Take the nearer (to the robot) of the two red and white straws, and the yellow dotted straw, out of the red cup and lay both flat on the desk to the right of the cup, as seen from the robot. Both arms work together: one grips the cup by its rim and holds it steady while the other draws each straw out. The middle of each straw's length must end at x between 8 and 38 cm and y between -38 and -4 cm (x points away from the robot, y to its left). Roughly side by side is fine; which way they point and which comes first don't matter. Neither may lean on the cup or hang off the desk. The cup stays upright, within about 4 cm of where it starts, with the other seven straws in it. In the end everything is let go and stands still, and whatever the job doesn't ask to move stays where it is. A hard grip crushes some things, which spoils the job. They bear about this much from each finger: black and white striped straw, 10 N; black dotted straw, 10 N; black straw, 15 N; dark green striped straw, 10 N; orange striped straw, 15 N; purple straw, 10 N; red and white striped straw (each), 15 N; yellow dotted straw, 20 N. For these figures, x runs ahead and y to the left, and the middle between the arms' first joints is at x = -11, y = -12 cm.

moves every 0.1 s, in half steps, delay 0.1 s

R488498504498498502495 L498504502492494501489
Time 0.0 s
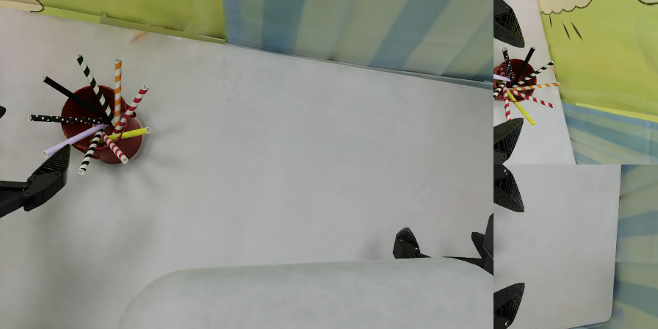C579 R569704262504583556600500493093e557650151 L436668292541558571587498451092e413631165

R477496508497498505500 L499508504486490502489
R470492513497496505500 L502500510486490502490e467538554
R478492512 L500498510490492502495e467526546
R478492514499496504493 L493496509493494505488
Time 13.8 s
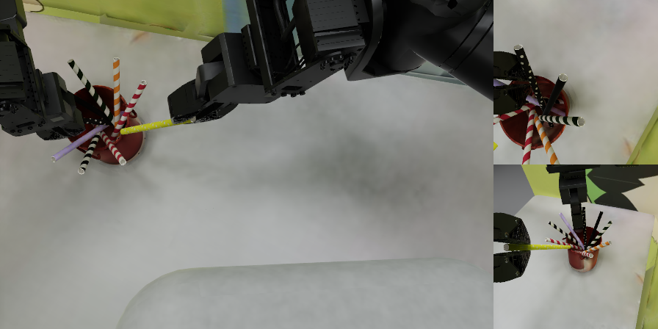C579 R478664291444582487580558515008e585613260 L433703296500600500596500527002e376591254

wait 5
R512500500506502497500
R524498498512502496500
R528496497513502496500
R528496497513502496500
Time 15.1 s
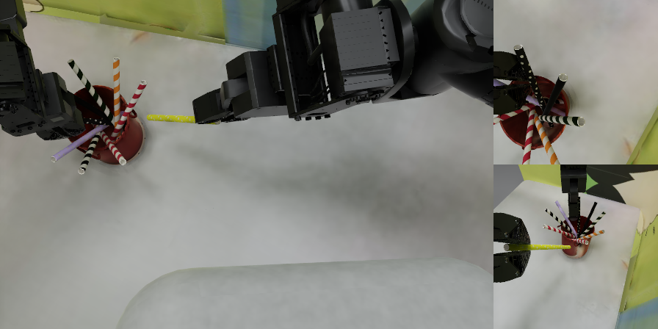C579 R486664291448585501584551520008e594612255 L433703296500600500596500527002e376591254

R524514496513504496500e522520476
R524514496513502496500e520520476
R521516494512502496500
R522518498512504496500
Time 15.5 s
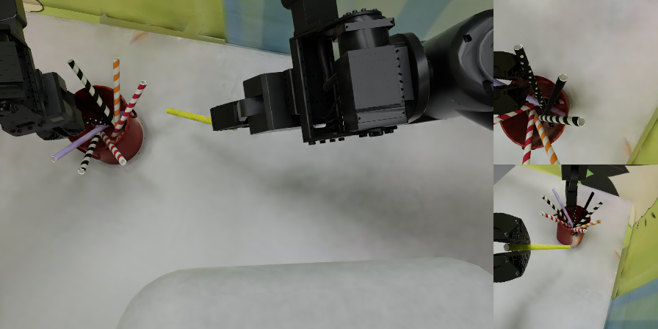C579 R491667291451586511586546522008e599615250 L433703296500600500596500527002e376591254

R520522497513504496500
R519522495513502496500
R519522493512502496500
R519524495511502494500
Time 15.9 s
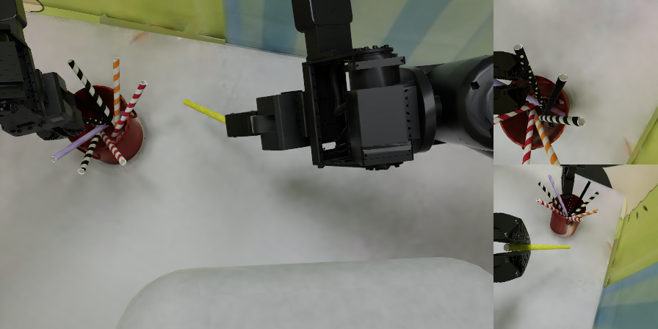C579 R496670292454586521588541524008e603617246 L433703296500600500596500527002e376591254

R517526493511502494500
R517526493512502496500
R517528493512504496500
R517528493512504496500
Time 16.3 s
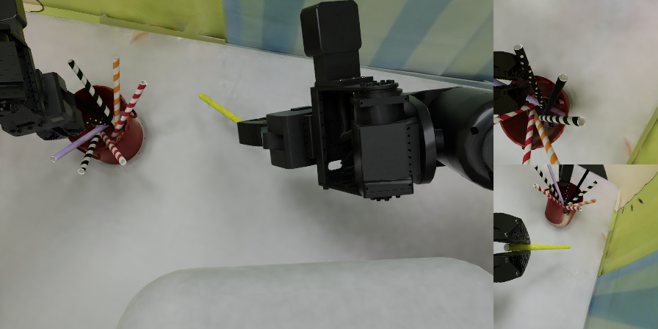C579 R500675292458586530590535526008e605620242 L433703296500600500596500527002e376591254

R514528489511502494500
R515528491511502494500
R513530492512502496500
R515530493512502496500
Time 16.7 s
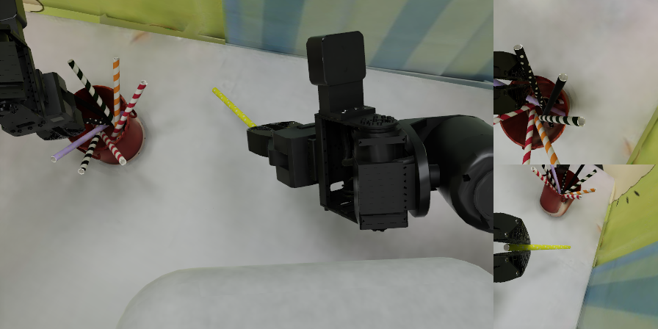C579 R503680292462584539592529526008e608623237 L433703296500600500596500527002e376591254

R515530491510502496500
R513528492510502496500e503526471
R512530490511502494500e501528469
R513530492511504494500
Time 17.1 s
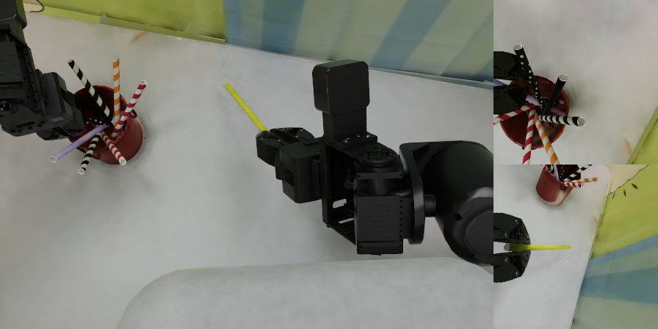C579 R506685292465581548593524527008e609626232 L433703296500600500596500527002e376591254

R513530492512504496500
R512532490512502496500
R510532488510502496500
R508532488510502496500
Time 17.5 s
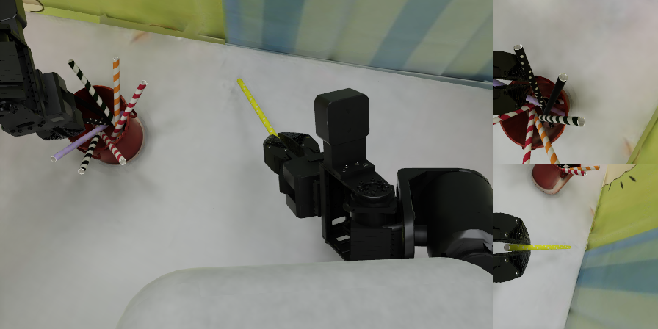C579 R509690292470577556595518526008e610630226 L433703296500600500596500527002e376591254

R509532490511502494500
R510534488511502494500
R510532488512502496500
R510536488510504496500
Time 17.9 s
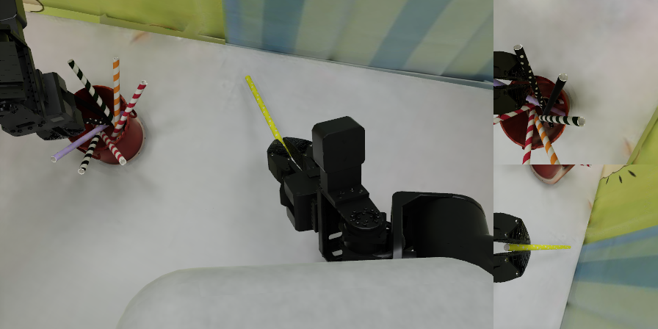C579 R511694291473572564596512526008e609633222 L433703296500600500596500527002e376591254

R510536488509504494500
R508536488511502494500
R508536488511502494500
R508536487509502494500
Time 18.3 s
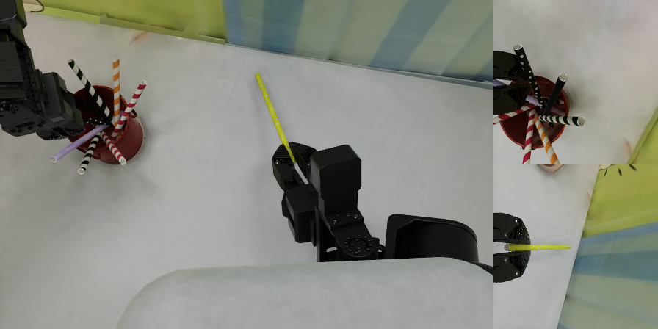C579 R514700291478566572597507524008e609637218 L433703296500600500596500527002e376591254

R504534485508502497500
R502534486508502497500e487524472
R501536484506502497500e487524472
R504536485506502497500
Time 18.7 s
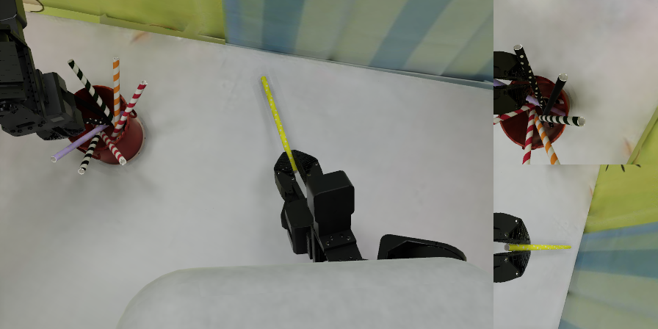C579 R515706289481561577597502523008e607640213 L433703296500600500596500527002e376591254

R504532489508502497500
R499534484
R499534482
R500530486
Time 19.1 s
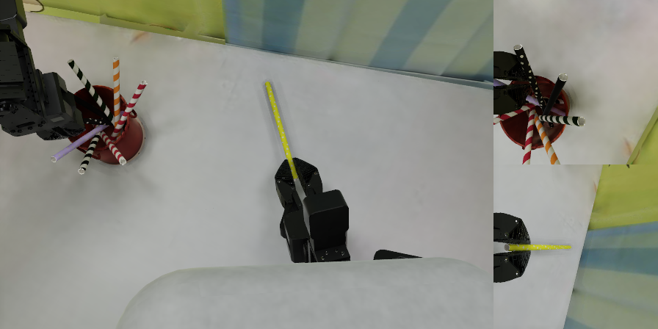C579 R516711287483558580598500521008e605643210 L433703296500600500596500527002e376591254

R500530486
R500528486
R500526488
R500518490
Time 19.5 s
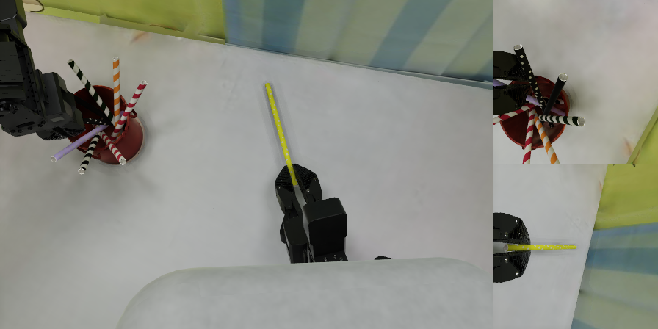C579 R516715286483558579598500521008e604644209 L433703296500600500596500527002e376591254

R498516490
R498518490
R498520490
R498518490
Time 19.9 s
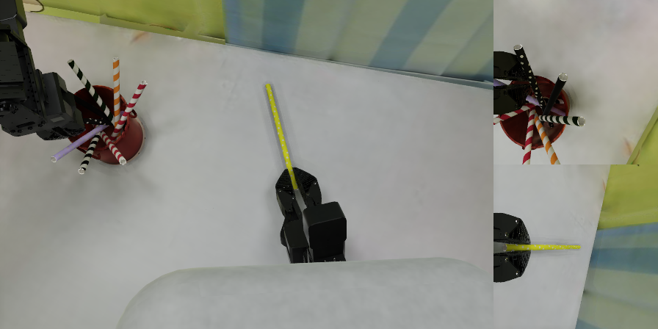C579 R517718285483558579598500521007e603645208 L433703296500600500596500527002e376591254

R498514490
R498514490
R499514492
R499514492
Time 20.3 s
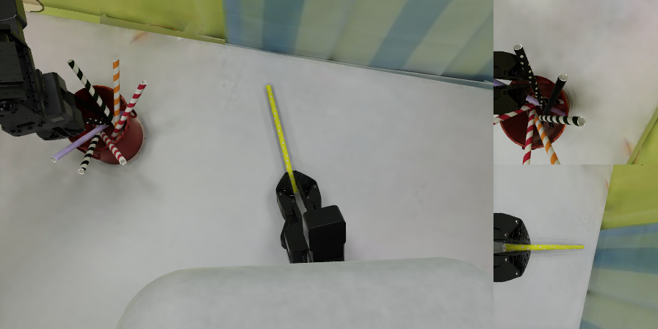C579 R517720284483558579598500521007e603646207 L433703296500600500596500527002e376591254

R499514492
R496514490
R496514490
R497514492
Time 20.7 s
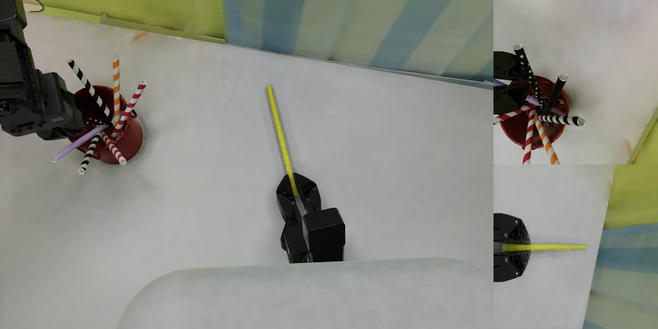C579 R517722283483558579598500521007e602646207 L433703296500600500596500527002e376591254

R499514492
R499512492
R499510492498498500517
R497510492498498500517e498504488
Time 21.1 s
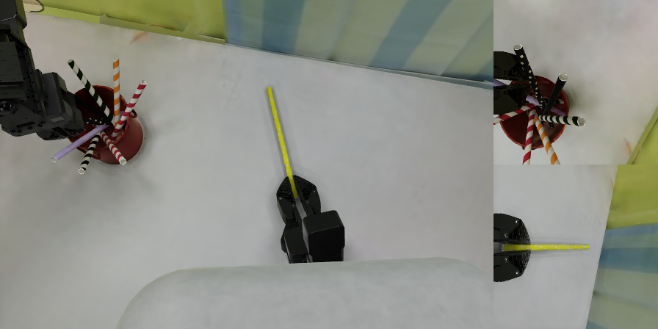C579 R517724283483559579598500521008e602647206 L433703296500600500596500527002e376591254

R499508494500500500513e496504488
R501506496500500498505
hold
hold
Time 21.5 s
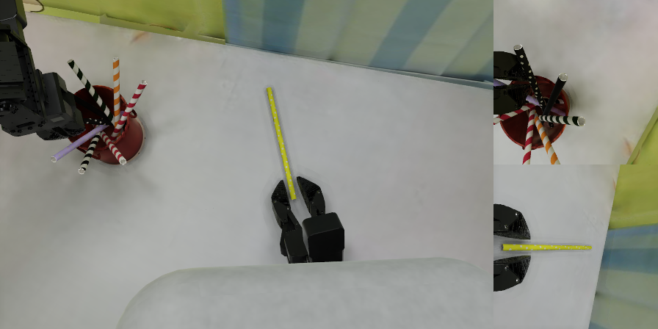C579 R517725282483559579598500521022e602647205 L433703296500600500596500527002e376591254

hold
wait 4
R494490501494500503500
R488480500491500506500
R468456503482502511500
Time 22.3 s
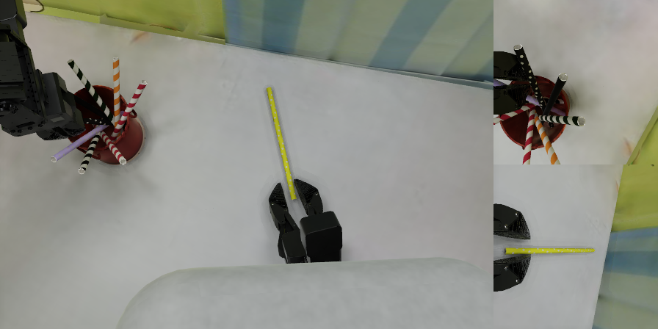C579 R516724281482561577598502522022e602647206 L433703296500600500596500527002e376591254

R449444500470502515500
R432430505471502519500
R430434508471502519500
R432446503472502517500
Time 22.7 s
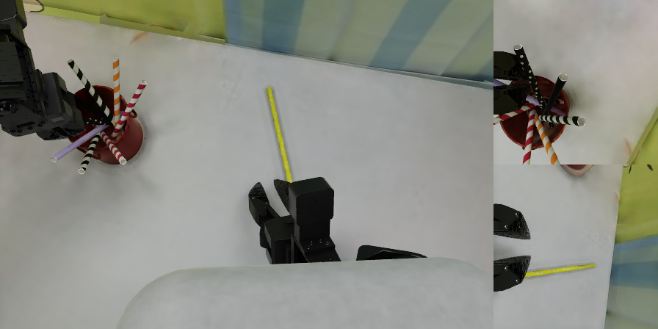C579 R505715279476575562597516519022e601646212 L433703296500600500596500527002e376591254

R437450509474502516500e465516530
R452466506482502511500e471514519
R469476509487504508500
R476486502489502506500
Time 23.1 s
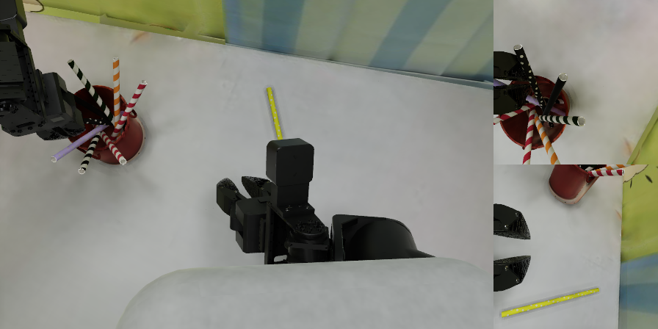C579 R494707279469582549595528514022e595648218 L433703296500600500596500527002e376591254

R479484508491500506500
R478486504489500506500
R479486506489502506500
R477484506491502506500
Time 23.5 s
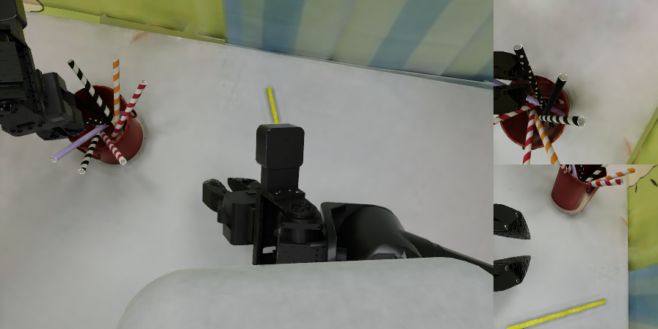C579 R488704278465584541594533511022e592648222 L433703296500600500596500527002e376591254

R477484506491502506500
R476486504489502506500
R479486506489502506500
R479486506489502506500
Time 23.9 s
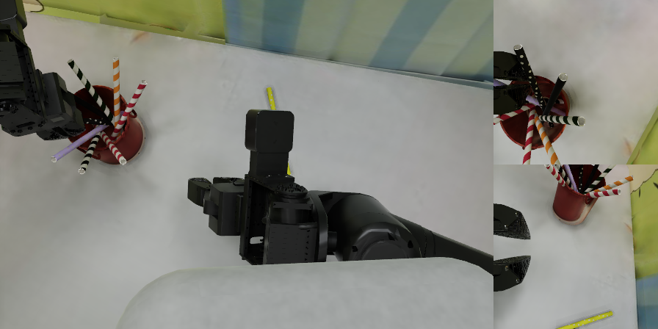C579 R483701278462586535592538508022e589649225 L433703296500600500596500527002e376591254

R479486506489502506500
R477486506489502506500
R477486506491502506500
R477486506490500504500
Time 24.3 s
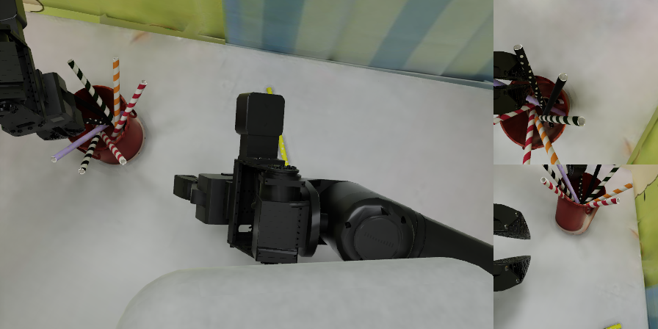C579 R478699278458586528590543504022e585649228 L433703296500600500596500527002e376591254

R477486506488500504500
R477484508489502506500
R479484506489502506500
R477486506489502506500
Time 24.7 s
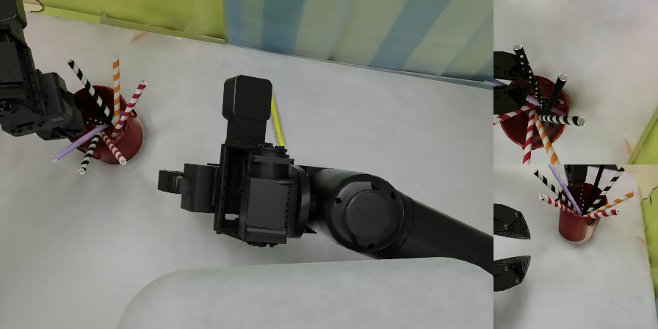C579 R473696277455587520589546500022e581649232 L433703296500600500596500527002e376591254

R477486508489502506500
R463476508481502509500
R449466509476504512500
R440458514472504515500
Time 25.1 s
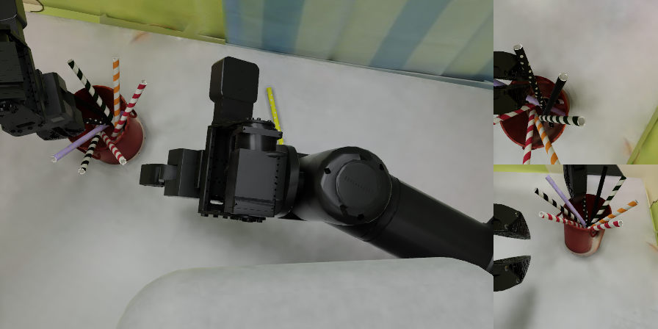C579 R466692277450586510586551494022e576648236 L433703296500600500596500527002e376591254

R440458514470504515500e462472551
R466476516483502509500e484474537
R494496513
R502504502
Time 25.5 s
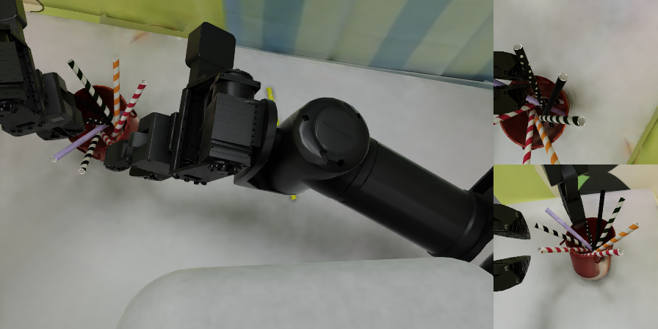C579 R456685279443582498581556485022e569645243 L433703296500600500596500527002e376591254

hold
hold
R495510507
R490520512
R490524514
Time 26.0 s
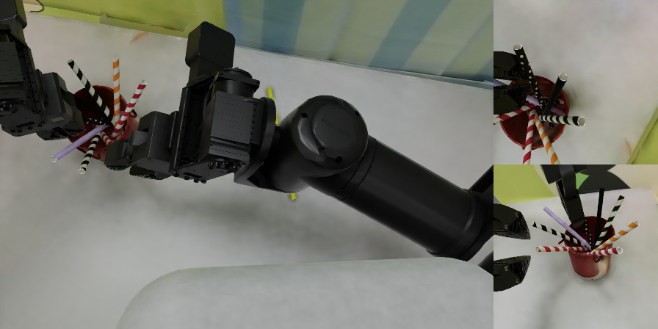C579 R456686280443582498581556485022e569645243 L433703296500600500596500527002e376591254

R490524514e497484519
R488524514e496480523
R490524516
R490520514
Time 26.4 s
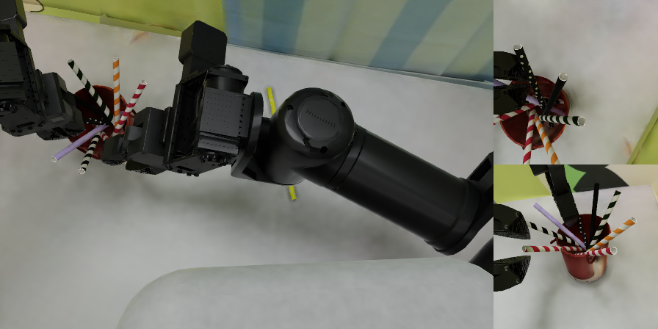C579 R453691283443582498581556485022e567643246 L433703296500600500596500527002e376591254

R492518512
R495512509502500500485
R497508505502500498485e502486512
R498502500500500500488e504486512
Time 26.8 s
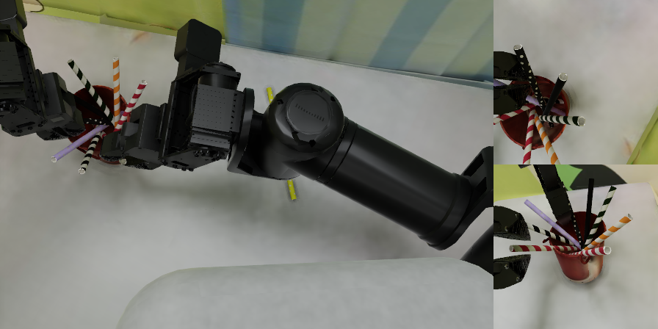C579 R452694284443582498581556485015e565642247 L433703296500600500596500527002e376591254

hold
hold
hold
R504490497500500498500
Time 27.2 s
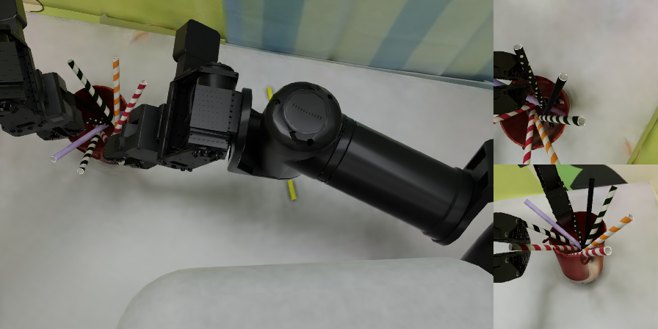C579 R452694284443582498581556485008e566640249 L433703296500600500596500527002e376591254

R507482495497500496500
R514462487495500497500
R519448483493500495500
R526434473
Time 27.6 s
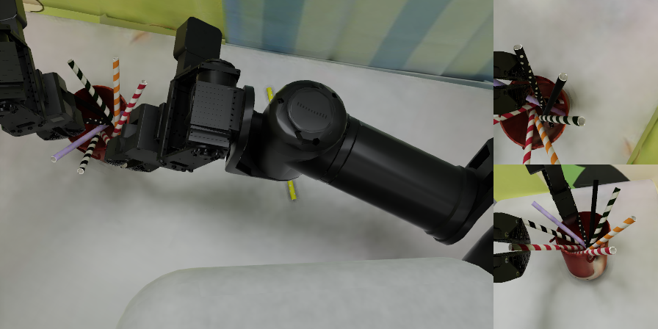C579 R454689282446584495583553483008e568640249 L433703296500600500596500527002e376591254

R531428466e545482505
R534424462e552476505
R536424461
R534422462
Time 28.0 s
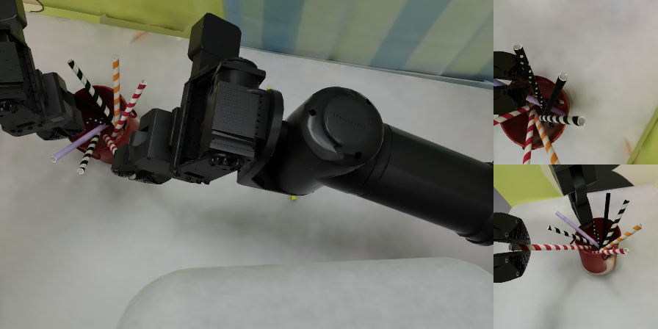C579 R460675275446584494584552482008e575637250 L433703296500600500596500527002e376591254

R533420466
R517452481e529470513
R505484495e516474513
R504502501
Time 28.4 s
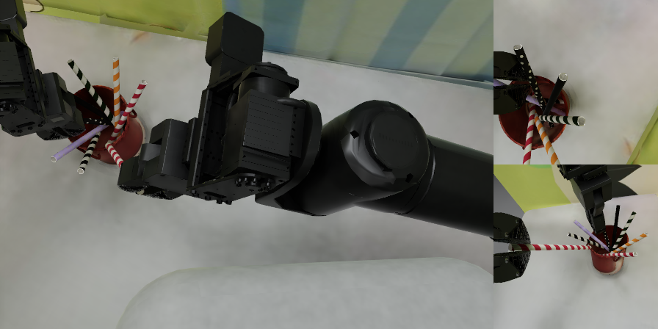C579 R465663270446584494583553483008e580634250 L433703296500600500596500527002e376591254

hold
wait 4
R511502502504498499500
R521502507510494500500
R528506509512494500500e537468504
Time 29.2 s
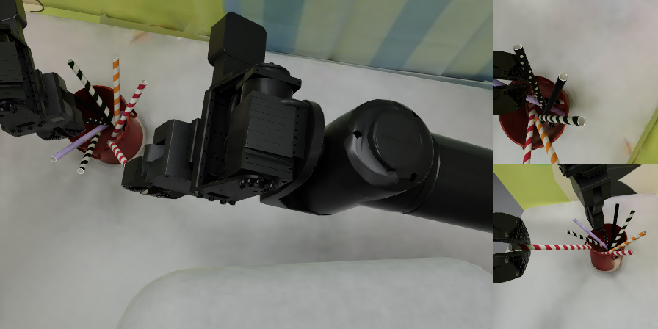C579 R467664270446584495584553485008e582631251 L433703296500600500596500527002e376591254

R528508511512494498500e539464506
R532510511512492498500
R528510509512492500500
R526510510510494498500
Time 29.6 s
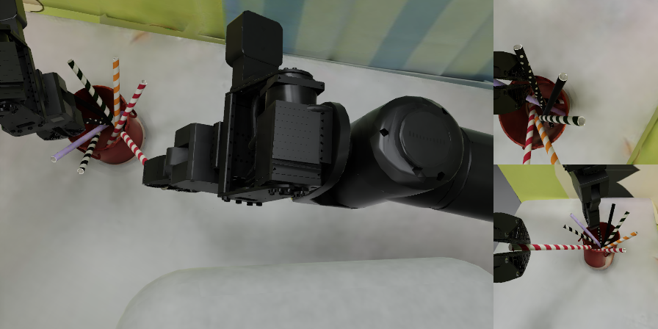C579 R472665272446584500584553494008e589627250 L433703296500600500596500527002e376591254

R524510508510494498500
R524512510512494500500
R526516508512492500500e527484491
R526516508510492498500e525484492
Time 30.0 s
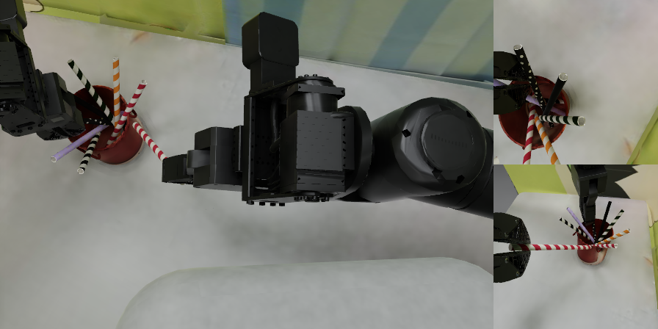C579 R477667274446584504584554502008e594625248 L433703296500600500596500527002e376591254

R526514510510494498500
R524514510510494500500
R526516508512494498500
R526518508512492498500
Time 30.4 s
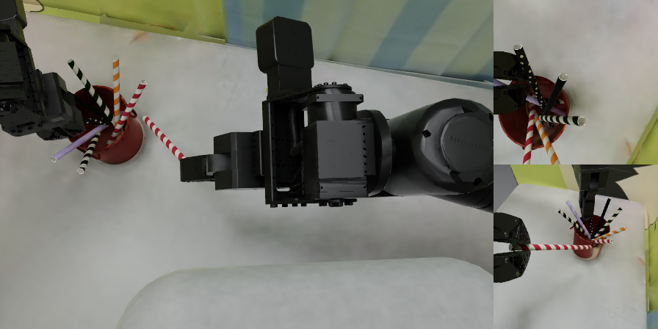C579 R482670276447584508584553510008e598623246 L433703296500600500596500527002e376591254

R523516506510492500500
R524516510510494498500
R524518508510494498500
R524518508510494500500
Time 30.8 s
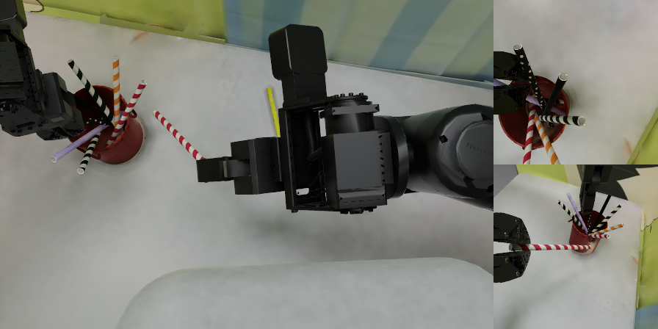C579 R486673277446584511584551519008e602622244 L433703296500600500596500527002e376591254

R526520508510494500500
R523520506510494498500
R521520505510494498500
R521518505510492498500
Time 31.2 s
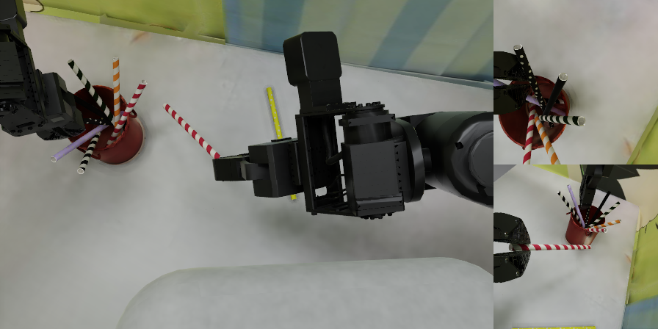C579 R491677279446583516583549526008e605621241 L433703296500600500596500527002e376591254

R523520502510492498500
R523522506510494500500
R523522504510494500500
R521520503508494499500
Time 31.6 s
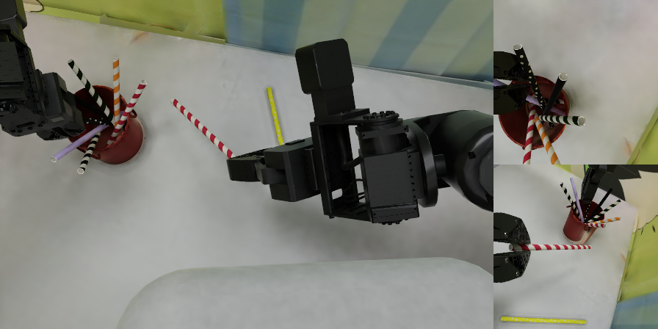C579 R495680281445581520582547534008e608621238 L433703296500600500596500527002e376591254

R521520503508492499500
R521522505510492498500
R525524506510494498500e510510476
R523524504510494498500e510510476
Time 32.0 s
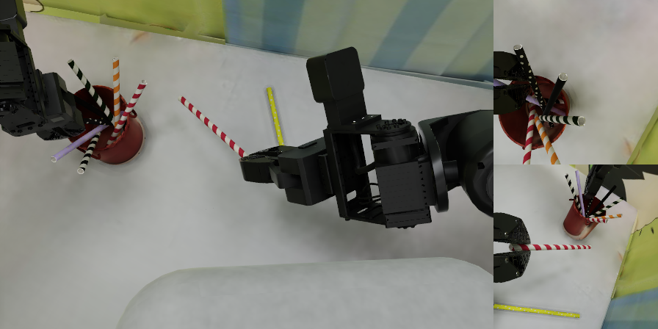C579 R499684282445580522580543542008e611620235 L433703296500600500596500527002e376591254

R519520505510494500500
R519518505510494500500
R521522503508494499500
R521524503508492499500
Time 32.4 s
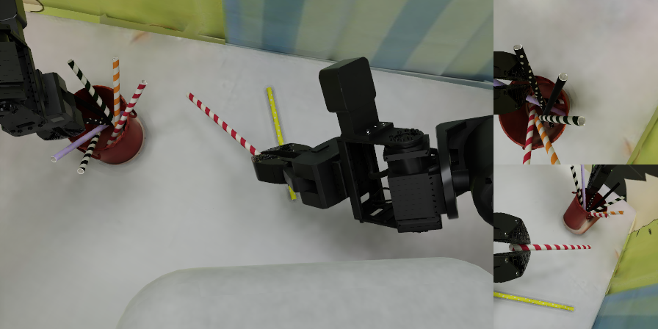C579 R503687284444578526578540549008e613621231 L433703296500600500596500527002e376591254

R523524502510492498500
R523524502510494498500
R520524501508494499500
R518524501510494500500
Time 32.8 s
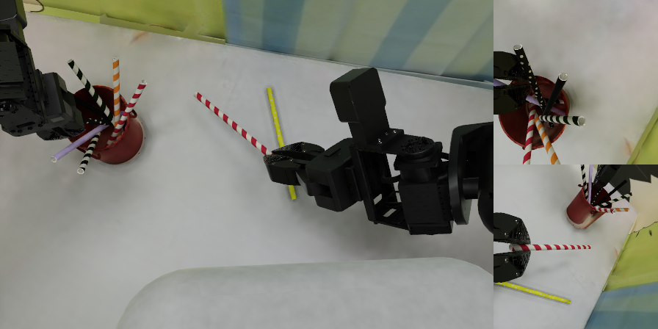C579 R507692285443577529575535556008e615621227 L433703296500600500596500527002e376591254

R521524505510494500500
R520526501508494499500
R519522503508494499500
R519524503510494498500
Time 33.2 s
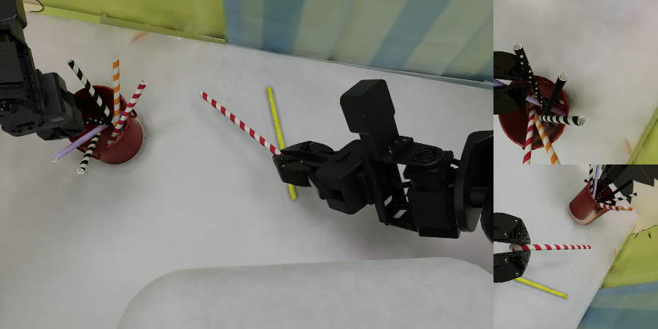C579 R510696286441574532572531562008e617621224 L433703296500600500596500527002e376591254

R521526503510494498500
R522528500508494499500
R523528502510494498500
R521526503510494500500
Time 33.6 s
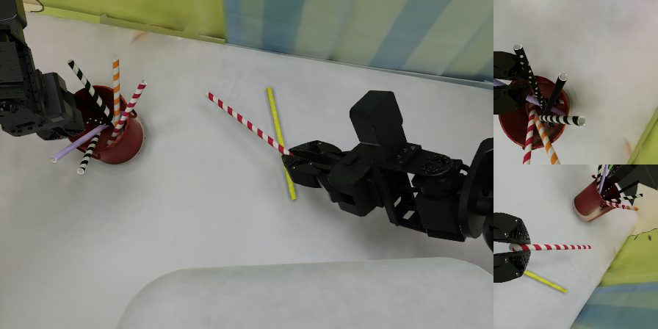C579 R514700288440572535569525568008e618621221 L433703296500600500596500527002e376591254

R518528499508494501500
R520530501508494499500
R520530501508494499500
R523528502510494498500
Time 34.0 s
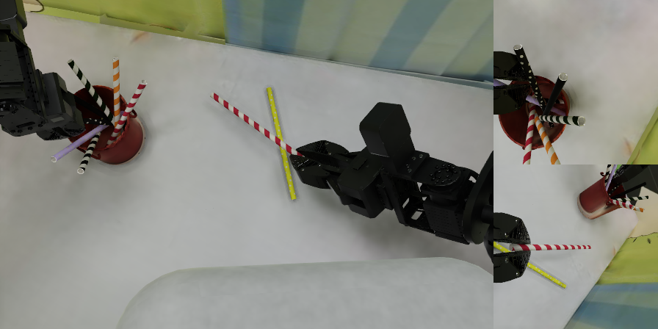C579 R517704289438569537566520573008e619622218 L433703296500600500596500527002e376591254

R520528501508494499500e501512480
R518528499508494499500e499514480
R519526503510496498500
R521528503510494498500
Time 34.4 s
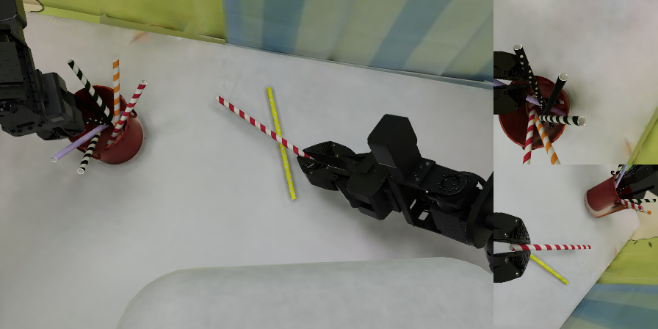C579 R520709289436566539562514577008e619623215 L433703296500600500596500527002e376591254

R520532499510494498500
R520532499508494499500
R518532497508494499500
R516532499510494498500
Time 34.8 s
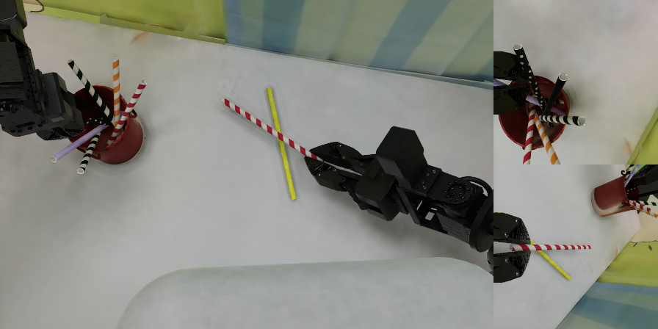C579 R524713290435563541558507581008e619625213 L433703296500600500596500527002e376591254

R512534496508494499500
R512532496508494499500
R511530494506496499500 L498500498500500500515
R509534492502496500500 L498500498500500500515
